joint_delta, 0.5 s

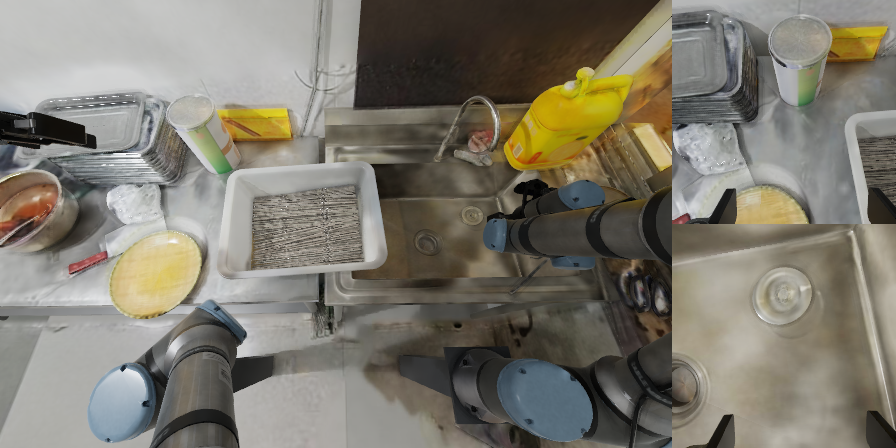R joints -98 -114 -135 -9 90 1, 440 -557 -52, 20 -3 -98, -16 -99 0, 87. L joints -45 -54 -110 -85 70 42, 381 421 427, 49 0 -87, -2 -100 -1, 88. Camera 80 -8 757, 42 0 -91, -1 -100 -1

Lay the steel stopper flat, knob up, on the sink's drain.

R500288664556516432500
